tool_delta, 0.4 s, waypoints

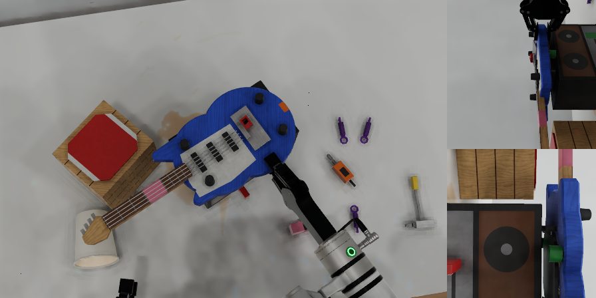R 73 886 242, -57 1 82, 0 -100 1, 18. L -133 884 60, 10 1 100, 0 100 -1, 29. Camera 1037, 0 96 29, 100 0 0

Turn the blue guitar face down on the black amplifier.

R506540503499499565482 L500500500500500500501
